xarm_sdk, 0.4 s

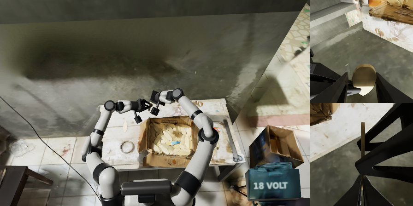R 570 -33 352, 39 45 -80, 14 84 53, 2. L 536 -12 339, 23 -86 -45, 24 50 -83, 37. Camera -128 -41 1332, 57 -1 -82, -4 -100 -2
right.set_servo_cartesian([570.1, -33.2, 352.4, 146.5, 15.4, 160.8])
right.set_gripper_position(22)
left.set_servo_cartesian([536.0, -12.2, 339.4, -118.3, 18.6, -175.1])
left.set_gripper_position(351)

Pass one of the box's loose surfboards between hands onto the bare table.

right.set_servo_cartesian([569.9, -33.1, 352.5, 146.4, 15.4, 160.8])
right.set_gripper_position(0)
left.set_servo_cartesian([535.8, -12.0, 339.2, -118.3, 18.5, -175.1])
left.set_gripper_position(240)
